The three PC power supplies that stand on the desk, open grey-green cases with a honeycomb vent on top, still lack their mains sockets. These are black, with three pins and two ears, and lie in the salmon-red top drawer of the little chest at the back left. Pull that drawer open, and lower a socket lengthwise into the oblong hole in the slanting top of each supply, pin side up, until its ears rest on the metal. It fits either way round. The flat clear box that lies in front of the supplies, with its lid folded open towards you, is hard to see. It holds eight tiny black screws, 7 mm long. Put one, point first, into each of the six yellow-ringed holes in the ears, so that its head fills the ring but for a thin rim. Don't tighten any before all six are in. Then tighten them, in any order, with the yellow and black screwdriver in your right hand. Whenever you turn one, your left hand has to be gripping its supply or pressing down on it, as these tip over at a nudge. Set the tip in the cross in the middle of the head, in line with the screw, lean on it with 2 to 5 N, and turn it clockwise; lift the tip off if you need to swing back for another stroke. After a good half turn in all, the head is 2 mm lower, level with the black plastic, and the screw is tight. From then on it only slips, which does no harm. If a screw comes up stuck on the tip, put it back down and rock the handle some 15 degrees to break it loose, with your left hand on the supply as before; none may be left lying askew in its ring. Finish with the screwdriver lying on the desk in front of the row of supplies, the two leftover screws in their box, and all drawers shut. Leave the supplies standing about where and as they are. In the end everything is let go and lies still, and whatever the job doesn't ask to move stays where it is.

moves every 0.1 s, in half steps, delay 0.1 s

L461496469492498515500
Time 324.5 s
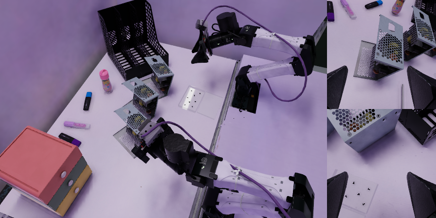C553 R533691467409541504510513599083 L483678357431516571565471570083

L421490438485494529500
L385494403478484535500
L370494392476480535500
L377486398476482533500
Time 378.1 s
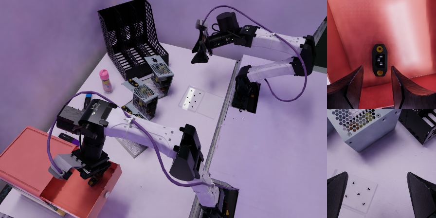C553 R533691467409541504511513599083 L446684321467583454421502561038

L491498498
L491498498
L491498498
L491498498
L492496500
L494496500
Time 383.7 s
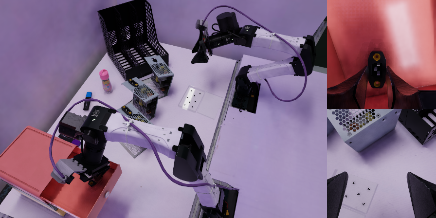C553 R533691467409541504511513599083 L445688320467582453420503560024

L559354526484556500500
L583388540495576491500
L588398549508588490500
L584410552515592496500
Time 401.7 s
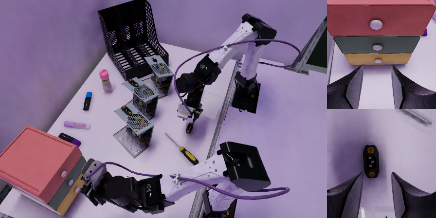C553 R528724397479583449407499538038 L439686318411519541542500591038

R514508490499494496500
R514508492499494496500
R514508492499494496500
R514508492499494496500
R514508492499494496500
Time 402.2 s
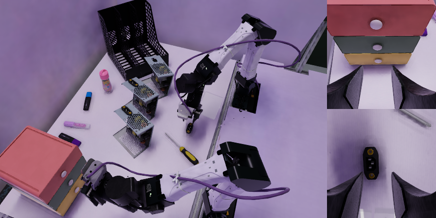C553 R528724396479583448407499537038 L439686318411519541542500591038

R511508495499496496500
R508508500
R505506503
R502502501
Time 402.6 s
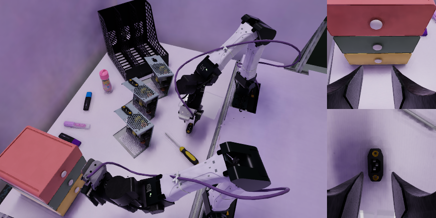C553 R530725395481583447406501535038 L439686318411519541542500591038

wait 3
R498498494
R499496490
R498494484500498500500
R498494484
R493492488
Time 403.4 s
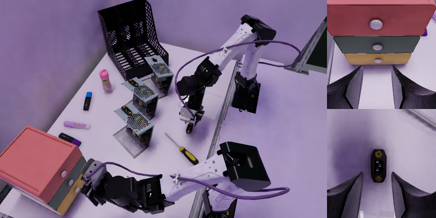C553 R531726394483583448406502533038 L439686318411519541542500591038

R489486490
R488484493
R488482493
R488482493
R490484492
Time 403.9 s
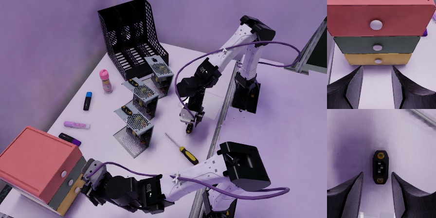C553 R531726394483583447406502533038 L439686318411518541542500591038

R493488496
R500496500
hold
hold
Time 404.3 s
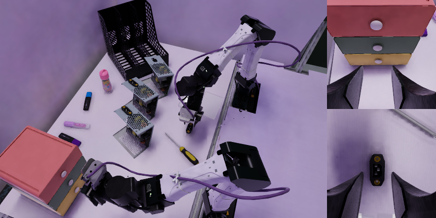C553 R529724393482582446406501533038 L439686318411518541542500591038

hold
hold
hold
hold
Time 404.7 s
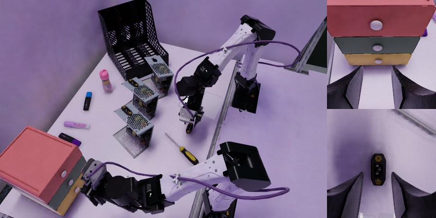C553 R530724393482583447406501533038 L439686318411518541542500591038

hold
R498510501
R498520501
R498526501
R498532501
R501536502
R503540505
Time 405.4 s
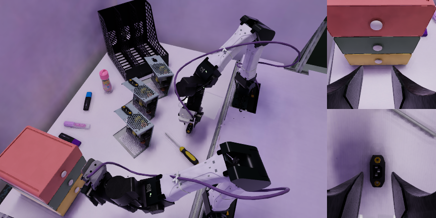C553 R529725392482583446406501533038 L439686318411518541542500591038

R503540505
R501538504
R501532504
R501526504
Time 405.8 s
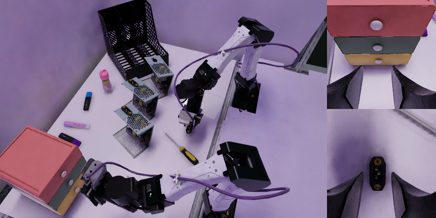C553 R529728392482583447406501533038 L439686318411518541542500591038

R503520505
R503520505
R505520505
R505518505
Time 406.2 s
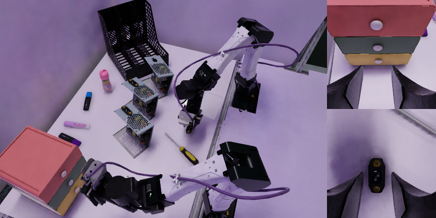C553 R530730393482583447406501534038 L439686318411518541542500591038

R501512504
R498504501
hold
hold
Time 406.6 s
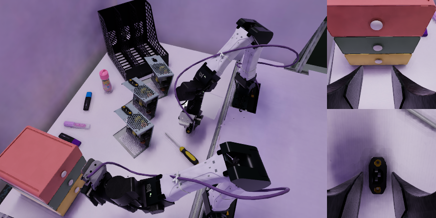C553 R530731393482583447406501534038 L439686318411518541542500591038

hold
R501500502500500500494
R500500500500500500494
R501500502500500500488
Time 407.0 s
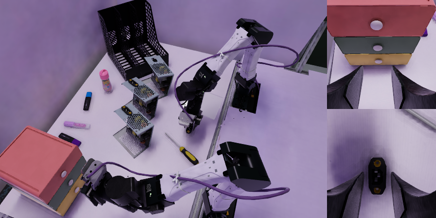C553 R530731393482583447406501534033 L439686318411518541542500591038

R501500502500500500488
R501500502500500500488
R500500500500500500488
R500500500500500500488
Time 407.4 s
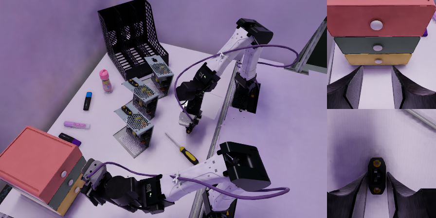C553 R530731393482583447406501534024 L439686318411518541542500591038

R500500500500500500494
R500500500500500500494
R500500500500500500494
R500500500500500500504
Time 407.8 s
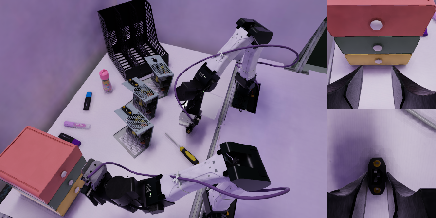C553 R530731393482583447406501534024 L439686318411518541542500591038

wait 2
R513454525508514490500
R524410550515530477500
R502374578513556478500
R469344591507576488500
R449352605501590496500
R451374611501594496500
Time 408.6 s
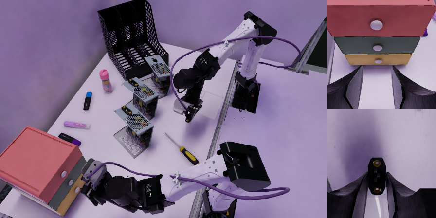C553 R527716401476586455417505555024 L439686318411518541542500591038

R459396608498592494500
R461404608497592495500
R456404607494592500500
R452402606493592504500
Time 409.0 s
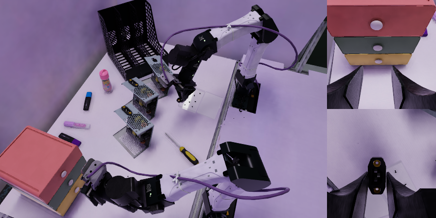C553 R518703417461587469448507585024 L439686318411518541542500591038

R449406605490592509500
R448410605490592511500
R448422607489592511500
R446430608489592513500
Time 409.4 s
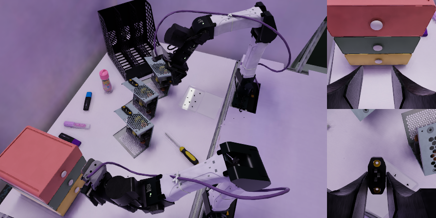C553 R509690434447584488494511599024 L439686318411518541542500591038

R445442610487592514500
R443452611488594516500
R443456613487594520500
R441456613488594524500
